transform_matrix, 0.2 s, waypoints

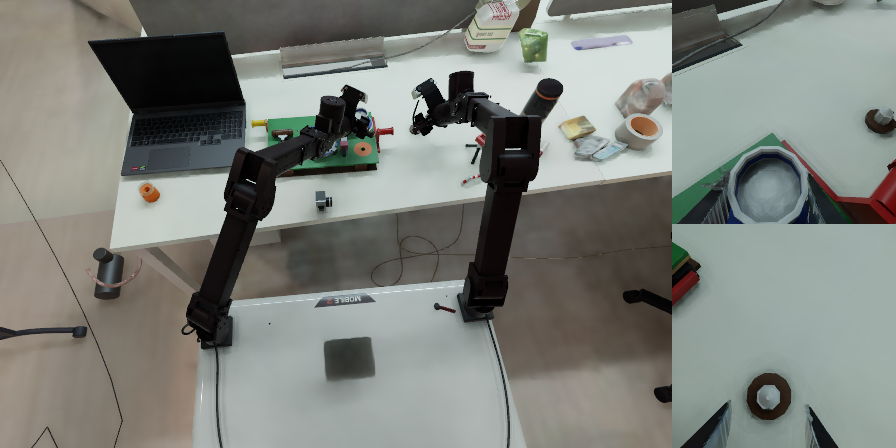R 550 -285 54, 56 31 -76, 51 -86 2, 44. L 570 -99 76, 69 -58 -42, -64 -77 1, 46. Camera -198 31 886, 46 -3 -89, -10 -100 -2
right matrix: 0.652 0.506 0.564 0.550 0.399 -0.862 0.312 -0.285 0.644 0.021 -0.764 0.054; gripper: 0.044
left matrix: 0.327 -0.641 0.695 0.570 -0.266 -0.768 -0.583 -0.099 0.907 0.005 -0.421 0.076; gripper: 0.046

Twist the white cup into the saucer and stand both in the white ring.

right matrix: 0.652 0.506 0.565 0.550 0.399 -0.862 0.312 -0.285 0.645 0.021 -0.764 0.055; gripper: 0.043
left matrix: 0.291 -0.748 0.597 0.571 -0.319 -0.664 -0.676 -0.098 0.902 0.006 -0.432 0.069; gripper: 0.001
